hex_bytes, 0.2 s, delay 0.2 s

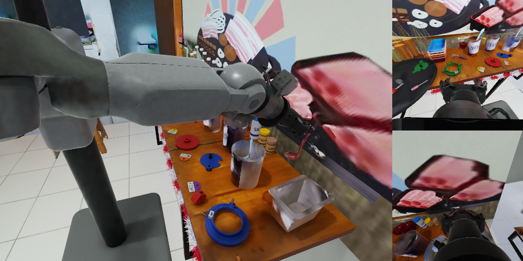R 323 294 464, 78 53 33, 27 19 -94, 3. L -300 476 1071, 80 60 3, 4 0 -100, 89. Camera 590, 0 53 85, 100 1 0

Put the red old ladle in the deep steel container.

7AD9968986E085F866FFF800800800800800800000
